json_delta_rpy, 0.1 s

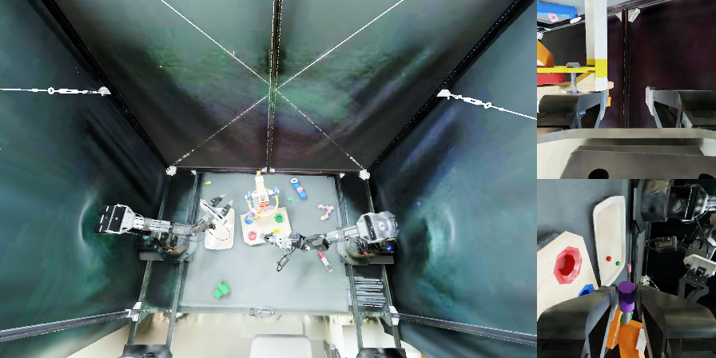R 6 23 149, 16 91 -39, -1 40 92, 13. L 176 197 205, 77 -59 -23, 60 80 -1, 38. Camera -218 19 1240, 44 -2 -90, 1 -100 2

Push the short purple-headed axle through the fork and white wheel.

{"right": {"position": {"x": -1.0, "y": 6.7, "z": 2.7}, "rotation": {"roll": 2.5, "pitch": -0.2, "yaw": -3.3}, "grip": 0.00}, "left": {"grip": 0.63}}
